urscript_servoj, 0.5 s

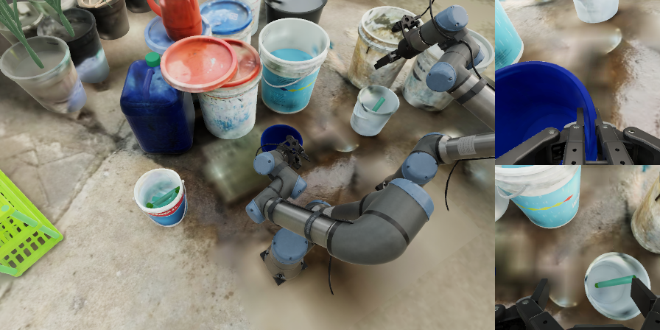R joints -72 -53 -112 -77 83 15, 369 -355 436, 48 2 -88, 2 -100 -1, 87. L joints -75 -66 -153 -46 41 95, 325 46 158, 25 -71 -65, -97 -18 -18, 10. Camera -205 583 1249, 46 -26 -85, -50 -87 0
servoj([-1.2486, -0.9291, -1.9487, -1.3507, 1.4462, 0.2627]) # right
rq_move(1) # right
servoj([-1.3149, -1.1509, -2.6655, -0.7970, 0.7116, 1.6666]) # left
rq_move(225) # left

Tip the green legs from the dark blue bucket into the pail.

servoj([-1.3144, -1.2352, -2.7070, -0.6712, 0.7120, 1.6665]) # left
rq_move(244) # left
